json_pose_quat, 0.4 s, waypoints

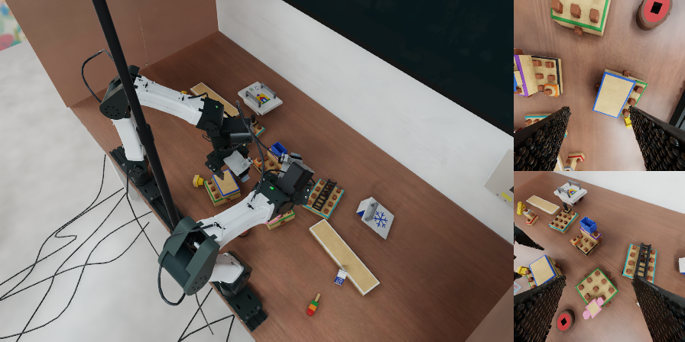R 292 -148 175, 56 49 -67, 59 -80 -9, 91. L 226 32 118, 12 -9 -99, -99 -3 -11, 81. Camera -168 -549 1070, 38 44 -81, 76 -65 0
{"right": {"position": [0.292, -0.148, 0.175], "rotation": [0.163, -0.874, -0.271, -0.370], "gripper": 0.091}, "left": {"position": [0.226, 0.032, 0.118], "rotation": [0.008, -0.713, 0.697, -0.073], "gripper": 0.081}}

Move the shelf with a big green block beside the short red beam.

{"right": {"position": [0.298, -0.149, 0.190], "rotation": [0.156, -0.866, -0.273, -0.388]}, "left": {"position": [0.208, 0.026, 0.106], "rotation": [0.001, -0.624, 0.781, -0.017], "gripper": 0.082}}
